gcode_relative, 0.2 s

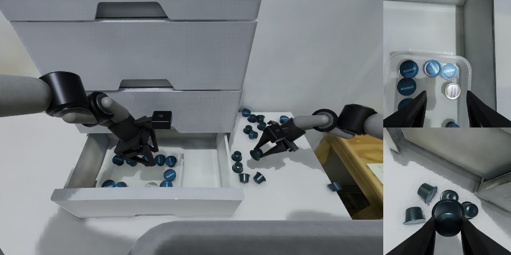R 421 -156 112, -10 62 -78, 88 42 22, 27. L 357 161 181, -10 -46 -88, -99 2 10, 45. Base. Camera 64 61 589, 70 0 -72, 0 -100 0

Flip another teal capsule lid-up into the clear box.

T1 G91 G1 X-9.0 Y2.6 Z8.8 A4.9 B0.1 C0.0 S24.5
T2 G91 G1 X-3.6 Y-21.3 Z6.2 A-5.2 B0.1 C0.2 S49.1
